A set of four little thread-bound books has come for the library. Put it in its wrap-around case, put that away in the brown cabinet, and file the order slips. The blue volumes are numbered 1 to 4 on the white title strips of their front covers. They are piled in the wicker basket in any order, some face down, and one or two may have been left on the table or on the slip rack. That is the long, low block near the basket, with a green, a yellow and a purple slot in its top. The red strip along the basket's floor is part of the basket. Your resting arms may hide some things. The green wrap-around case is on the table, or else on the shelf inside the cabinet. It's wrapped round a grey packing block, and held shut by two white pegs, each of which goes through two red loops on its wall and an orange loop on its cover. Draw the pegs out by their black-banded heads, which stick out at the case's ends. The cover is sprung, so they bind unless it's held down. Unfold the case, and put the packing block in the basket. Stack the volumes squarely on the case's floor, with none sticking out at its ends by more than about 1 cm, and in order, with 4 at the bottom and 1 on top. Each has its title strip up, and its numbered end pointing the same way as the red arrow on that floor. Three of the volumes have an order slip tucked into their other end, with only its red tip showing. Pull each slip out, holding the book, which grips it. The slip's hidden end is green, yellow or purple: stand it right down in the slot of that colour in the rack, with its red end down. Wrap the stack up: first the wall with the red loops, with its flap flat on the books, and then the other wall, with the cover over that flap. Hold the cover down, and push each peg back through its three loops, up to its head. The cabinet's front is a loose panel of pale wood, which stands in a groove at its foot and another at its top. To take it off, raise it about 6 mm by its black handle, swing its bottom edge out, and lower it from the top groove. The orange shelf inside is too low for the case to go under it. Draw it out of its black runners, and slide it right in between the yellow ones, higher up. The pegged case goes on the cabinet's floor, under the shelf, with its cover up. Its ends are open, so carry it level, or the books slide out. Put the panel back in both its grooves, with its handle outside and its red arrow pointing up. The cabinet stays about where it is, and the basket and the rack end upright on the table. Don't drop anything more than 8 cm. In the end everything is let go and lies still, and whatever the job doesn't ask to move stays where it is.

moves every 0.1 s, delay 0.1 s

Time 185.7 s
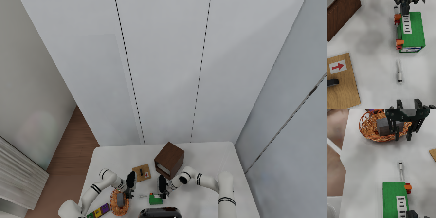C547 R483803339445584499496499600000e570712317 L441804341524597501503500400025e394718295

R488512494498502510500
R495511496498502503500
R497506500
R498502500e499506496
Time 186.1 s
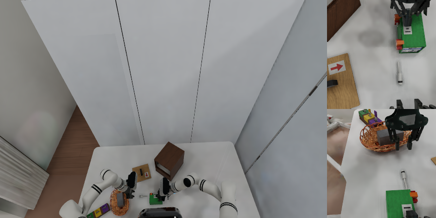C547 R480807338438579499498500600000e572719312 L441804341524597501503500400025e394719295

R501502499e500505496
R502502498
R501502498
R501502499
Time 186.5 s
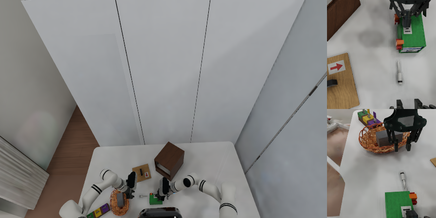C547 R480807338438579499498500600000e572721311 L441804341524597501503500400025e394719295

R501502499
R501501499
R501501499 L507507500
R501501499 L514514500500499500500
R501501499 L525524501500498500500
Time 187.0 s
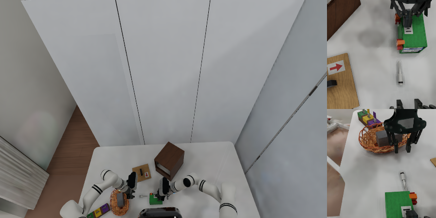C547 R480807338438579499498500600000e572720311 L443807340524597501504500400025e397721295

R501501499 L531530503
R501501499 L525524501
R501501499 L515515501500500499500
R501501499 L506511502
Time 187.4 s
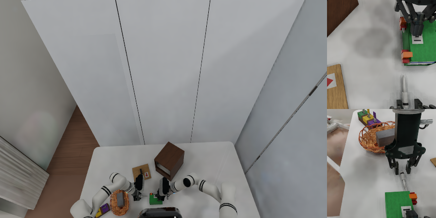C547 R480807338438579499498500600000e572720311 L452817341524597501506500400025e403725296

R501501499 L505510501
R501501499 L504505500
R501501499 L502501500
R501501499
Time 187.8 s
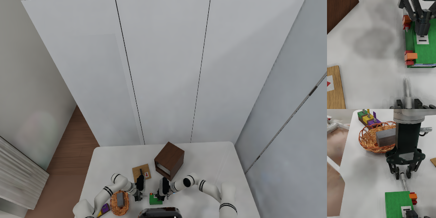C547 R480807338438579499498500600000e572720311 L452819341524597501506500400024e405726296

R501501499
R501501499
R501501499
R501501499
R501501499
R501501499 L501501500500500500475
R501501499 L501501500500500500475
R501501499 L501500500500500500486
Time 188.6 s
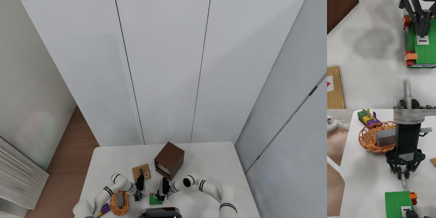C547 R480807338438579499498500600000e572720311 L453819341525597501506500400009e405726296

R501501499 L500500500501500500492
R501501499 L500500500500500500492
R501501499 L500500500500500500492
R501501499
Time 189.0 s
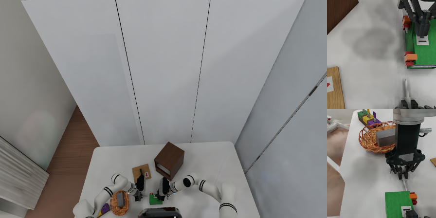C547 R480807338438579499498500600000e572720311 L453819341525597501506500400009e405727296

R501501499
R501501499
R501501499
R501501499
R501501499
R501501499
R501501499
R501501499
R501501499
R501501499
R501501499
R501502499 L500498500
R501503499 L500496500
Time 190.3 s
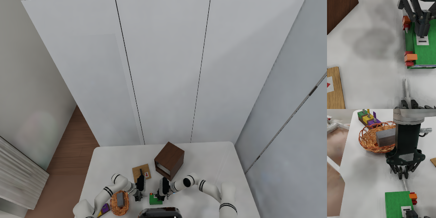C547 R480807338438579499498500600000e572720311 L453819341525597502506500400009e405726296

R501503499 L499495500
R501502499 L499495500
R502502499 L499485501500502500491
R502502499 L498475502500504500491
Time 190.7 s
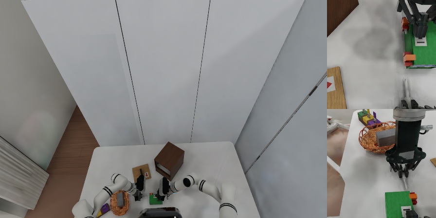C547 R480807338438578499498500600000e572721311 L452816340524597501505500400009e404725297

R502502499 L505481504
R502502499 L512493503
R502503499 L511498500
R502503499 L505499500
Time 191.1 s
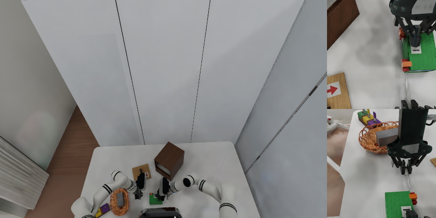C547 R480807338438578499498500600000e572721311 L455811341525597501503500400009e403724298

R502502499
R502502499
R502502499
R502502499
R502503499
R502503499
R502502499 L503500500
R502502499 L505500500
R502502499 L506500500
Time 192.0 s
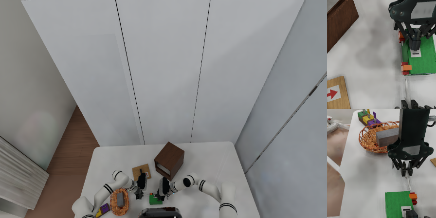C547 R480807338438578499498500600000e572721311 L456811342524597501502500400009e404724299

R502502499 L505500500
R502503499 L505500500
R502503499 L506501500
R502502499 L506501500
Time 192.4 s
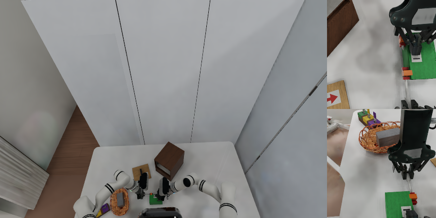C547 R480807338438578499498500600000e572721311 L458811342524597501502500400009e406724300

R502502499 L506500500
R502502499 L505500500
R502502499 L505500500
R502503499 L506500500
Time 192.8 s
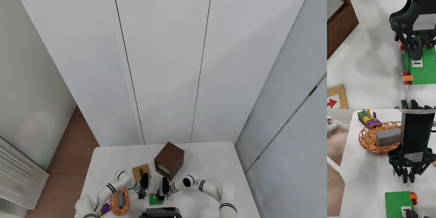C547 R480807338438578499498500600000e572721311 L460811342524597501502500400009e407724300

R502503499 L506500500
R502502499 L505500499
R502502499 L505500499
R502502499 L506500500
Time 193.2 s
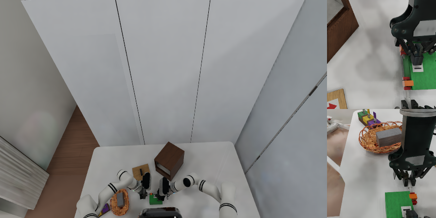C547 R480807338438578499498500600000e572721311 L462811342524597501503500400009e408724301

R502503499 L506500500
R502503499 L505500500
R502502499 L505500500
R502502499 L506500500
